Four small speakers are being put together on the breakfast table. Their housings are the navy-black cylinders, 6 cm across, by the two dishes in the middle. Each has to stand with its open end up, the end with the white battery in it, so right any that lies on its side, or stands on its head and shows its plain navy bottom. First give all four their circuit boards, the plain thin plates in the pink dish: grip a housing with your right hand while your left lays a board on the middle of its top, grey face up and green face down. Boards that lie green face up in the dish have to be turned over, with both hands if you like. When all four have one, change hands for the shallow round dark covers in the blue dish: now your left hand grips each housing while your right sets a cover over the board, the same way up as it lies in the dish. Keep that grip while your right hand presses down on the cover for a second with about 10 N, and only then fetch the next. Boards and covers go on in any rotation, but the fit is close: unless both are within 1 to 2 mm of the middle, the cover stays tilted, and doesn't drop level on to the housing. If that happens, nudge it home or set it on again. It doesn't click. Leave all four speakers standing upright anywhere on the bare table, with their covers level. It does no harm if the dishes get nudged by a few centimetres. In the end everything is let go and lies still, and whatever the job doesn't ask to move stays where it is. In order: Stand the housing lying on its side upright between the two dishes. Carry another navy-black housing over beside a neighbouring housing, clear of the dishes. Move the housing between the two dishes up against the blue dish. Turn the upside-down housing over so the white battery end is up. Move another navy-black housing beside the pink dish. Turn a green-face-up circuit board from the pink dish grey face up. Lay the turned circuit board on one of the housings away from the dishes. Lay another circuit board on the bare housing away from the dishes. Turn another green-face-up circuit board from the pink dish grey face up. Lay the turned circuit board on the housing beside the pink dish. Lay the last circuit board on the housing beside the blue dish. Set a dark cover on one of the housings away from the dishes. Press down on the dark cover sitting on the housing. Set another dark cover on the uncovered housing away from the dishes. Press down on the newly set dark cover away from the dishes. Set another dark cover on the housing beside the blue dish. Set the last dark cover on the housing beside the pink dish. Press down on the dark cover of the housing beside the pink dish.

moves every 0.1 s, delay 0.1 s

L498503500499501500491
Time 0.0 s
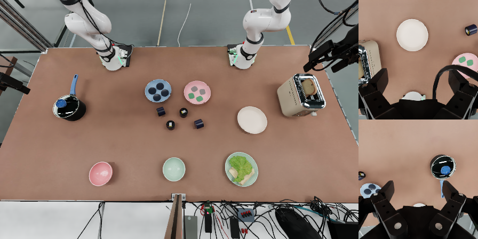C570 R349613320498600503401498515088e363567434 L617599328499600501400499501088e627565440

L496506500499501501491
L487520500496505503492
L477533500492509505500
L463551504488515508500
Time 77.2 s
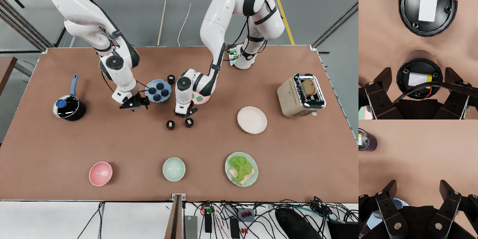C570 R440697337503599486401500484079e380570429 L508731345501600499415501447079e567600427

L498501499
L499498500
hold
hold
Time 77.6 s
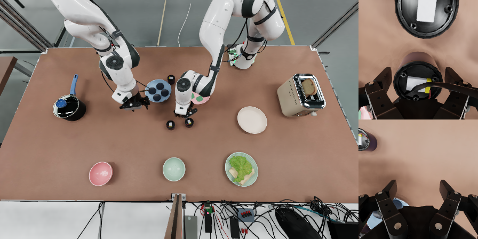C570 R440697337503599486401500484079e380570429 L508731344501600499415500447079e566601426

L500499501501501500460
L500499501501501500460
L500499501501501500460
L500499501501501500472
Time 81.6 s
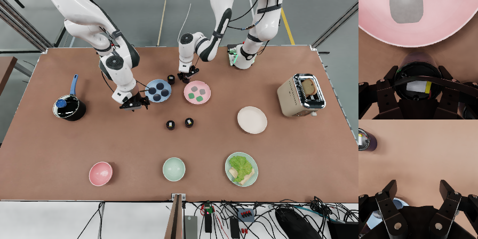C570 R440697337503599486401500484079e380570429 L514727413502600501415502448061e583577453

hold
L500502501
L500502501
L500502501
L500502501
L500502501
L501502501
L503502501
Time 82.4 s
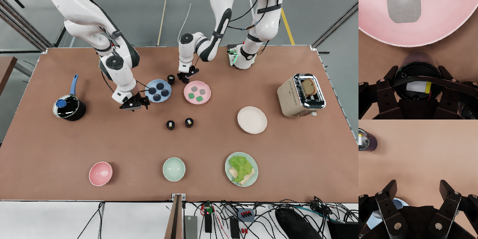C570 R440697337503599486401500484079e380570429 L513727413501600500414501448061e583577453

L504502501
L503501501
hold
hold
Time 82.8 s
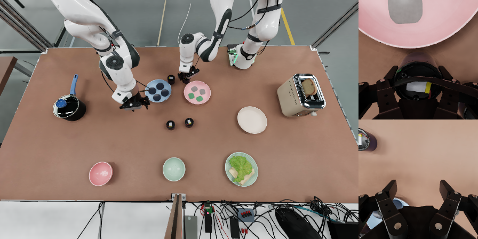C570 R440697337503599486401500484079e380570429 L514727413501600500414500448061e583577453

hold
hold
R500500500500500500460
R500500500500500500460 L500500501
R500500500500500500460 L500502501
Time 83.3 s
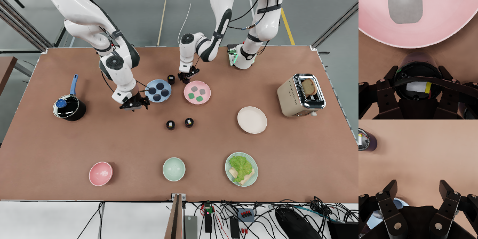C570 R440697337503599486401500484061e380570429 L513727413501600500414500448061e583577453

R500500500500500500466 L500505501
R500500500500500500482 L500508500
R500500500500500500489 L501510499
L500511498
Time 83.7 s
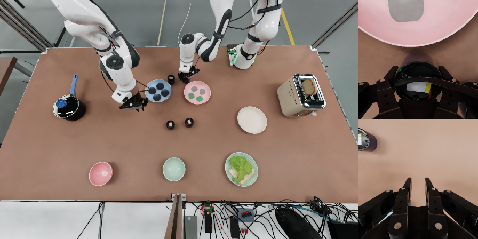C570 R440697337503599486401500484026e380570429 L513728414500600500414500448061e583577453

L500512498
L500509498
L499507498
L498504498
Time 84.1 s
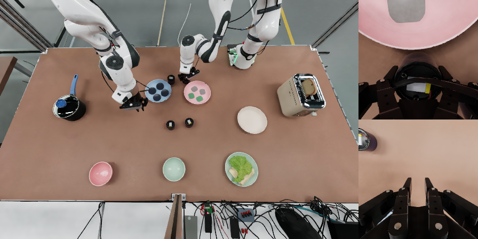C570 R440697337503599486401500484026e380570429 L514731414500600500414500448061e581578453

L498502498
L498502498500500500519
R501500500 L498502498500500500519
R508498503496500499500 L498502498500500500519
